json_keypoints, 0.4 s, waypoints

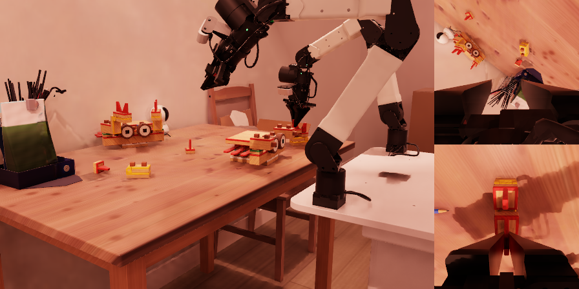R 353 -285 83, 8 15 -99, -86 51 0, 5. L 310 319 273, 76 -12 -64, -32 80 -52, 45. Camera -296 1139 334, 56 -80 -21, -82 -58 0
{"right": {"points": [342.7, -302.3, 201.2, 363.7, -291.1, 82.9, 341.8, -278.2, 82.9]}, "left": {"points": [218.9, 332.7, 349.7, 299.4, 344.8, 255.8, 320.1, 292.9, 289.4]}}

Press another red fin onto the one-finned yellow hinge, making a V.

{"right": {"points": [342.7, -302.2, 197.2, 361.4, -289.7, 78.9, 344.1, -279.6, 78.9]}, "left": {"points": [217.9, 331.8, 349.8, 298.3, 344.1, 255.6, 319.2, 291.6, 289.6]}}
